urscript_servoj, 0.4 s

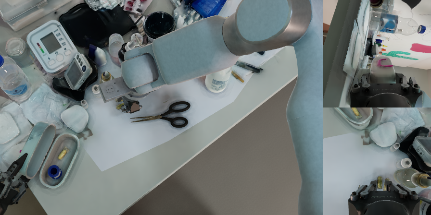R joints -149 -77 68 85 75 -25 -12, 496 -42 13, 15 20 -97, 99 -6 15, 21. L joints 41 -32 53 -62 -130 34 67, 449 220 72, 52 -86 3, 13 12 98, 62. Camera 101 34 1262, 26 -13 -96, -44 -90 0
servoj([-2.5977, -1.3427, 1.1853, 1.4908, 1.3048, -0.4363, -0.2140]) # right
rq_move(203) # right
servoj([0.7134, -0.5535, 0.9167, -1.0797, -2.2711, 0.6018, 1.1632]) # left
rq_move(101) # left

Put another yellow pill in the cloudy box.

servoj([-2.6071, -1.3452, 1.1828, 1.4824, 1.3013, -0.4316, -0.2134]) # right
rq_move(255) # right
rq_move(204) # left
